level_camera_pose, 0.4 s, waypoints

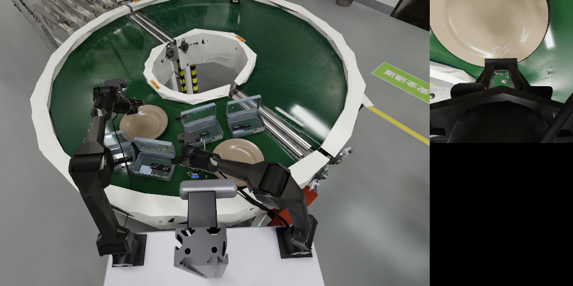R -92 803 418, -3 91 40, -100 -1 -5, 19. L -381 733 636, -8 88 48, -98 2 -20, 19. Camera 877, -1 84 54, 100 2 0
R477701355497591540400499495019 L405683409492588548402502480019

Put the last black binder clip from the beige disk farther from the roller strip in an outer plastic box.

R484691369490590542401496484000 L396664387491585552402502479000
